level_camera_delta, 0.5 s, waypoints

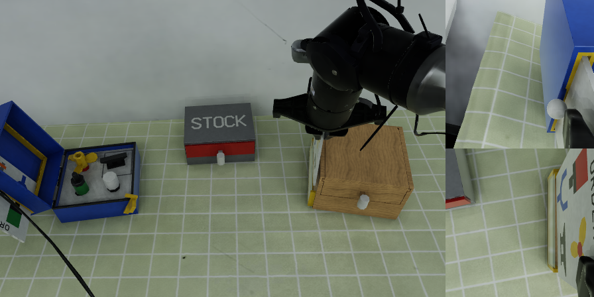R 136 408 400, 10 92 39, 98 -3 -18, 4. L -374 437 301, 5 48 87, 94 -31 12, 19. Camera 581, -3 74 67, 100 4 0

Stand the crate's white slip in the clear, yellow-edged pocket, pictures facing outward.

R505505499501499501496 L499485467500499500501
